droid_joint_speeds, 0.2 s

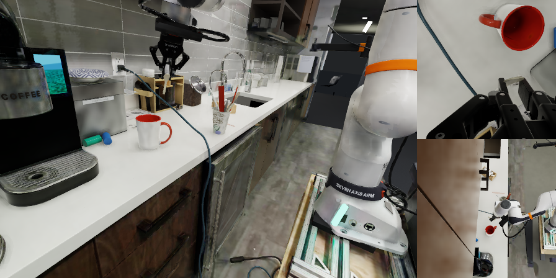R joints 7 1 2 -110 -5 125 53, 620 84 460, 20 -2 -98, 65 75 12, 20. Camera 91 629 554, 47 -78 -40, -83 -55 9

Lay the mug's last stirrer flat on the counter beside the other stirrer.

[-0.10, -0.16, -0.14, -0.21, 0.11, 0.34, -0.70, 1.00]
